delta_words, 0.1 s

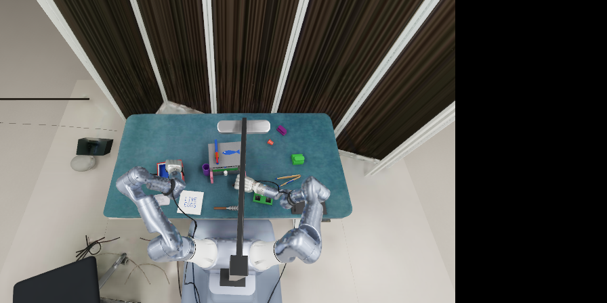R 89 1323 493, 0 100 0, -97 0 25, 87, tips -28 77 126, -38 150 135, -34 78 77, -48 82 64, -65 81 58. L -271 1234 515, 5 97 -26, -17 26 95, 104, tips -3 66 139, 8 162 145, 13 81 72, 32 79 72, 49 80 66. Camera 1347, 0 88 48, 100 0 0

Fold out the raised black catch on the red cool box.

R right 0 tipaway 0 open 7t500500500i500500500 L right 5 down 11 tipaway 0
